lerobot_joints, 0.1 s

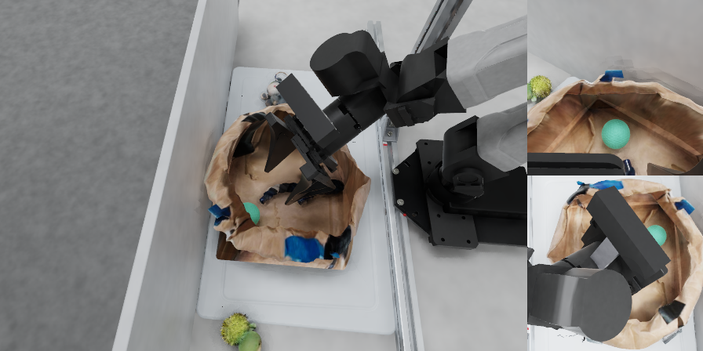R joints -12 66 20 5 -37 -27, 280 30 80, 71 47 -52, 54 -84 -1, 63. Camera 293 261 551, 3 -46 -89, -100 -8 1
{"j1.pos": -11.6, "j2.pos": 66.2, "j3.pos": 20.1, "j4.pos": 5.0, "j5.pos": -36.8, "j6.pos": -27.2, "grip.pos": 86}

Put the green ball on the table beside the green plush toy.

{"j1.pos": -5.0, "j2.pos": 81.7, "j3.pos": 17.8, "j4.pos": 34.4, "j5.pos": -30.7, "j6.pos": -19.0, "grip.pos": 86}
